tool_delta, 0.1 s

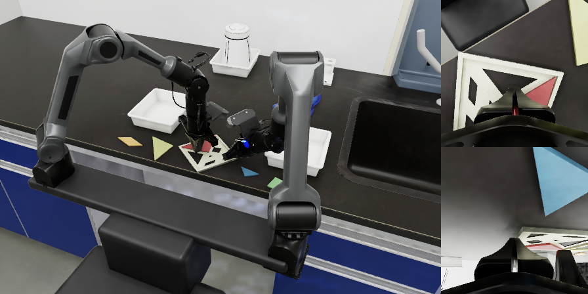R 44 708 886, -47 65 60, -78 0 -62, 0. L -69 705 886, -1 100 0, -64 -1 77, 0. Camera 730, 0 62 78, 100 0 0

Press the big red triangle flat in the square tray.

R508500501500504500500 L495502500500499500500
